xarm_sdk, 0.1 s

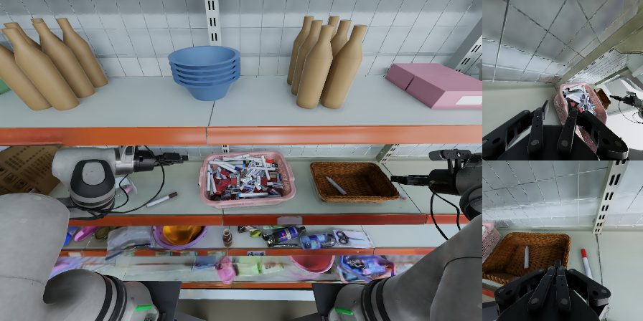R 389 -569 104, 65 25 -72, 18 -97 -18, 2. L 464 242 128, 50 -74 -45, -37 -65 66, 47. Camera -28 0 622, 70 1 -71, 1 -100 -1
right.set_servo_cartesian([389.4, -569.2, 104.3, -166.2, -42.1, 1.1])
right.set_gripper_position(17)
left.set_servo_cartesian([463.8, 242.0, 127.7, 124.5, -37.1, 11.4])
left.set_gripper_position(445)

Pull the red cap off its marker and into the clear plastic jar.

right.set_servo_cartesian([385.9, -596.7, 107.5, -170.1, -41.9, 3.7])
right.set_gripper_position(407)
left.set_servo_cartesian([470.5, 233.5, 127.4, 122.0, -34.7, 11.4])
left.set_gripper_position(438)
